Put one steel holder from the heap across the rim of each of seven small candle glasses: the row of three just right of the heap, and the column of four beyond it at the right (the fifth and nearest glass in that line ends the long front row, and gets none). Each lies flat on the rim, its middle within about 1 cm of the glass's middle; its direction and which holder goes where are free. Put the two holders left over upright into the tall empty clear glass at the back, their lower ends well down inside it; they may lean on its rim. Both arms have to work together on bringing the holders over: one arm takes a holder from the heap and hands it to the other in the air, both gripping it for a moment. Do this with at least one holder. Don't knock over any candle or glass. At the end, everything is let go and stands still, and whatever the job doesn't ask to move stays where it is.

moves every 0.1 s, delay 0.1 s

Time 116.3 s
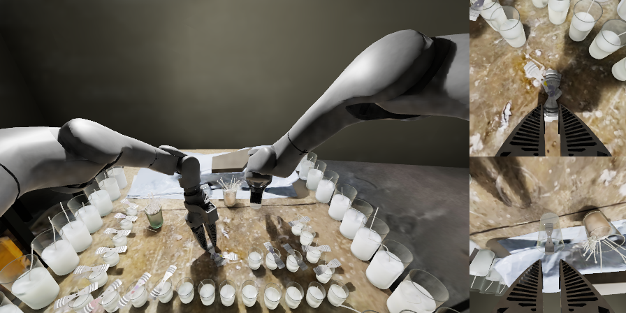C530 R528633419510571570401498515032e566512320 L477667365519596479428499430027e444531321 E500530

L502501498500500500495
L503501498500500499495
L499500500500500500495
L499500501500500500495
L500500499499500500495
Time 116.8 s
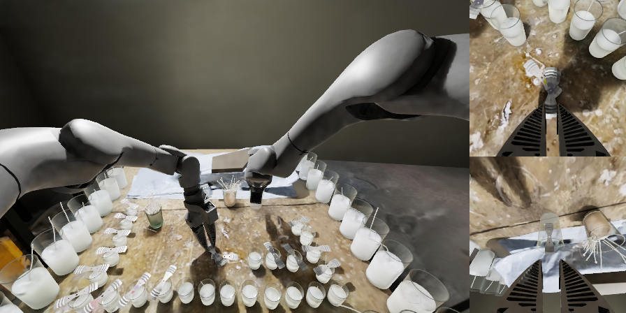C530 R528633419510571570401498515032e566512320 L478667365520596479428500430021e444531321 E500530

L500497499500500500509
L502494499
L499489502
L498486503
L498484503
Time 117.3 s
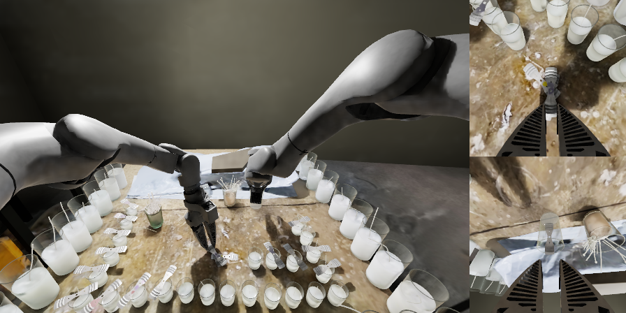C530 R528633419510571570401498515032e566512320 L478664363520595478428500431021e443529321 E500530

L498484503
L498484503
L498484503
L498489503
L498489502
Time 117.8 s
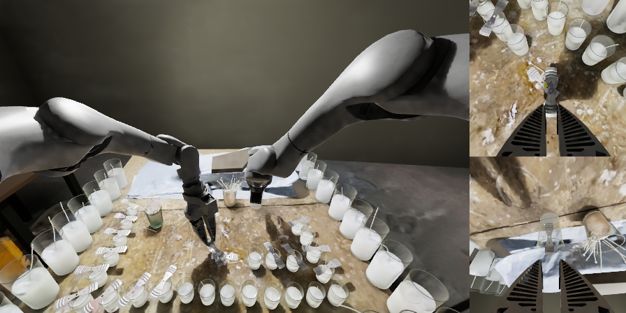C530 R528633419510571570401498515032e566512320 L478657364520596478428500431021e441523320 E500530

L498486501
L499484502e502487499
L498484503e503488499
L501482504
L501483502
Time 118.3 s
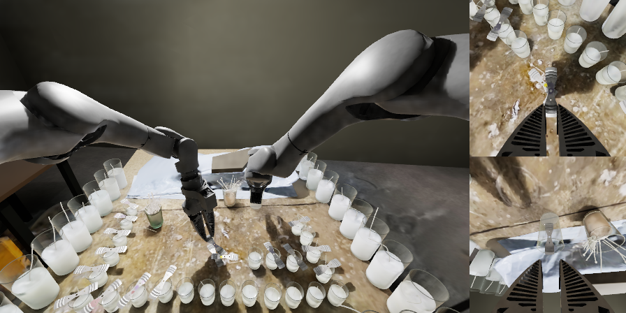C530 R528633419510571570401498516032e566512320 L478651364520596479428499430021e440517320 E500530

L500488501
L499495501
L499498501
L499499501
L498499501
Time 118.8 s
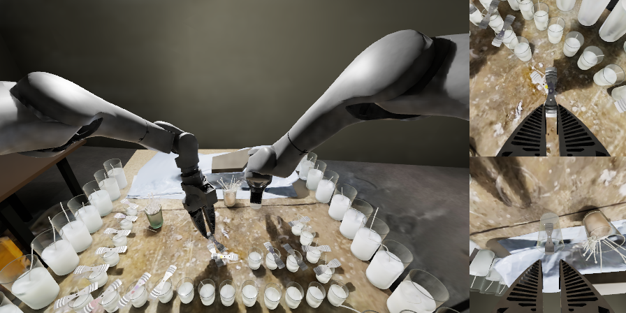C530 R528633419510571570401498516032e566512320 L478647364520596478428500431021e440514319 E500530

L498499501
L499499502
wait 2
R506500499499502501500e503499500
R523500498498507503500e511497499
R544500495496515507500e523494497
R563500489494522511500e534492494
